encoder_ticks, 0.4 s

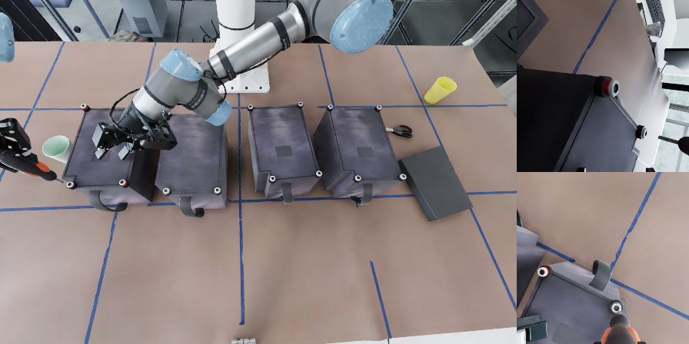R joints 70 -61 103 -116 133 0, 589 -434 300, -3 2 -100, 43 -90 -3, 34. L joints -23 -170 -35 -163 -89 -117, 517 -335 192, 38 -73 -57, 37 -44 82, 55. Camera 807 9 705, -40 7 -91, 6 100 5
2845,1353,3225,733,3561,2048,34,1782,117,1651,190,1030,715,55

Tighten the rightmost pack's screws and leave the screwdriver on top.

2833,1351,3223,736,3547,1732,10,1783,120,1650,194,1028,715,56
